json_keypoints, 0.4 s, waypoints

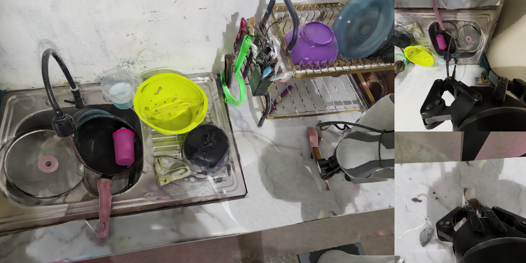R 282 -442 45, -15 4 -99, 7 100 3, 21. L 350 434 400, 49 -3 -87, 1 100 -3, 87. Camera 127 58 794, 43 -14 -89, -17 -98 7
{"right": {"points": [300.8, -446.6, 164.0, 281.1, -462.7, 44.9, 283.8, -422.0, 46.0]}, "left": {"points": [291.1, 437.4, 504.4, 350.4, 487.9, 398.5, 349.9, 380.5, 401.4]}}

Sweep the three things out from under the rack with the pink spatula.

{"right": {"points": [277.4, -451.0, 181.6, 250.2, -454.6, 64.4, 251.9, -434.7, 65.1]}}
